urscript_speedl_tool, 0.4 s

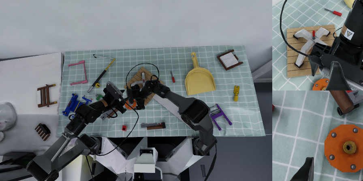R -78 986 246, -49 86 -13, -25 0 97, 94. L -105 792 227, 58 64 51, 65 0 -76, 37. Camera 1062, -6 95 30, 100 6 0

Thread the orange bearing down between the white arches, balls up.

speedl(in_tool([0.000, 0.008, 0.056, 0.00, 0.00, 0.01]), a=5) # right
rq_move(15) # right
speedl(in_tool([0.000, 0.000, 0.000, 0.00, 0.00, 0.00]), a=5) # left
rq_move(159) # left
